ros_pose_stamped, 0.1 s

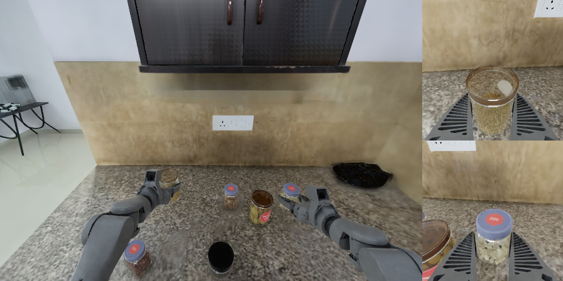R 403 -298 106, 86 8 -50, 9 -100 0, 74. L 459 222 126, 86 -7 -50, -9 -100 0, 90. Base. Camera -106 28 675, 87 1 -50, 1 -100 0
right_pose: {position: {x: 0.4027, y: -0.2977, z: 0.1062}, orientation: {x: -0.865, y: -0.038, z: -0.500, w: 0.023}}
right_gripper: {position: 0.0745}
left_pose: {position: {x: 0.4593, y: 0.2219, z: 0.1256}, orientation: {x: 0.866, y: -0.039, z: 0.499, w: 0.021}}
left_gripper: {position: 0.0899}
base: {forward: 0.0000, left: 0.0000, turn_left: 0.000}

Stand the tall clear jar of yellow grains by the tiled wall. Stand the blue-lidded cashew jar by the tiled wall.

right_pose: {position: {x: 0.4265, y: -0.3031, z: 0.1053}, orientation: {x: -0.866, y: -0.039, z: -0.498, w: 0.022}}
right_gripper: {position: 0.0640}
left_pose: {position: {x: 0.4831, y: 0.2281, z: 0.1210}, orientation: {x: 0.867, y: -0.035, z: 0.496, w: 0.019}}
left_gripper: {position: 0.0794}
base: {forward: -0.0001, left: 0.0000, turn_left: 0.000}
